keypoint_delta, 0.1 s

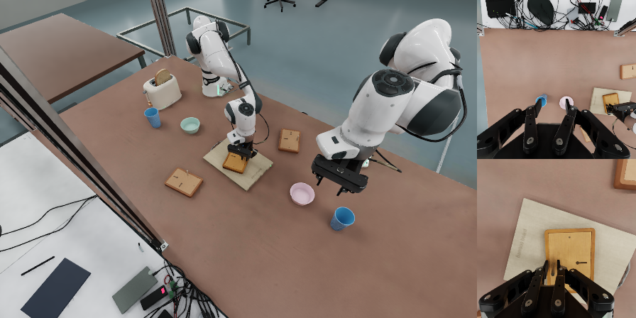R 28 999 763, -1 100 0, -93 -1 37, 24. L 266 594 344, -3 100 -5, -82 0 57, 58. Camera 1056, -1 80 60, 100 1 0

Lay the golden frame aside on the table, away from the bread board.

R499481503478499509522500492 L473532523529506494525493506
